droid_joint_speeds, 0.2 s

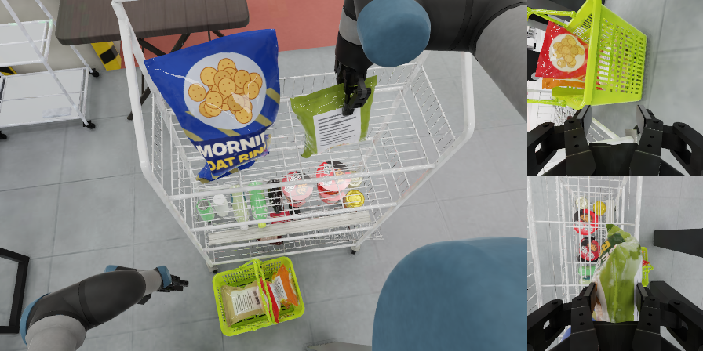R joints -191 -78 96 -102 -92 79, 551 -226 1101, -11 -1 -99, -99 -1 11, 42. L joints -165 43 35 -130 -138 210, 374 301 200, -20 -82 -53, -15 56 -81, 50. Camera 152 1 1651, 42 -7 -91, -15 -99 1

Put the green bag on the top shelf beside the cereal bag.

[0.00, 0.12, -0.11, -0.03, 0.06, -0.01, 0.50, 0.00, 0.00, 0.00, 0.00, 0.00, 0.00, 0.41]
